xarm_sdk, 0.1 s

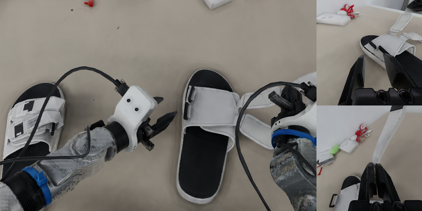R 370 -223 109, 91 -28 -31, -40 -79 -45, 2. L 368 -10 77, 55 -76 -34, -81 -59 1, 31. Camera 83 28 661, 45 -4 -89, -8 -100 0
right.set_servo_cartesian([369.9, -223.2, 108.6, -124.6, -56.5, -77.2])
right.set_gripper_position(24)
left.set_servo_cartesian([368.3, -9.6, 77.3, 178.2, -70.2, -52.2])
left.set_gripper_position(321)

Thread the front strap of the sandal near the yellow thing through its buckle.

right.set_servo_cartesian([374.8, -211.3, 117.7, -132.7, -66.5, -66.8])
right.set_gripper_position(0)
left.set_servo_cartesian([368.5, -9.4, 77.4, 178.5, -70.3, -52.4])
left.set_gripper_position(329)
